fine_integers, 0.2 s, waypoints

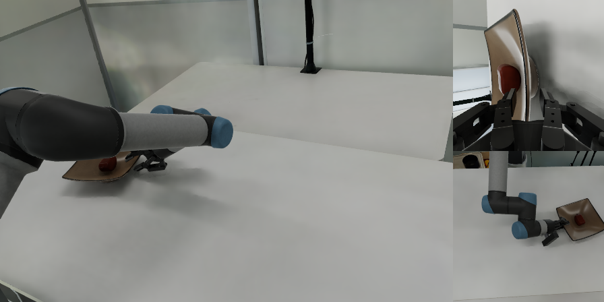R 677 350 49, -39 79 -47, 20 -43 -88, 32. Camera 54 -594 722, 63 56 -53, 59 -80 -15
67731,35041,4887,-20254,-4585,2857,3215

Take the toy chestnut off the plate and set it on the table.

69158,32312,8054,-20903,-4778,2688,6620
